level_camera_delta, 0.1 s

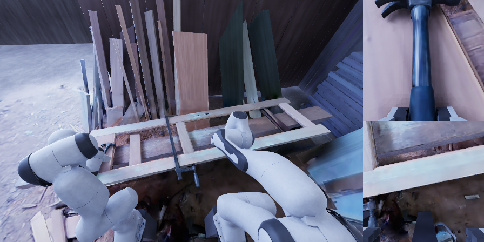R 275 744 471, -1 100 2, 100 1 3, 77. L -621 960 485, 2 96 29, 100 -1 -6, 24. Camera 1059, 0 74 68, 100 1 0

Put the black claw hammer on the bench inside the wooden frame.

R500500500500500500501 L505465501500500500476
